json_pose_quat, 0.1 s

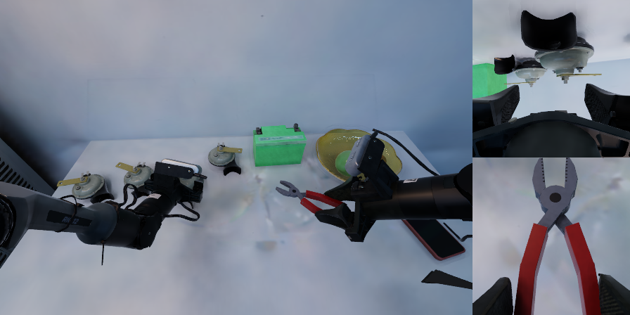R 242 -143 169, 39 58 -72, 82 -57 -1, 46. L 393 169 86, 87 -21 -44, 27 96 6, 85. Camera 12 24 548, 70 1 -72, -2 -100 -4
{"right": {"position": [0.242, -0.143, 0.169], "rotation": [0.180, -0.822, -0.428, -0.329], "gripper": 0.046}, "left": {"position": [0.393, 0.169, 0.086], "rotation": [0.529, 0.131, 0.837, -0.044], "gripper": 0.085}}

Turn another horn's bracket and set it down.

{"right": {"rotation": [0.180, -0.822, -0.429, -0.329], "gripper": 0.044}, "left": {"position": [0.365, 0.185, 0.073], "rotation": [0.500, 0.144, 0.852, -0.062]}}
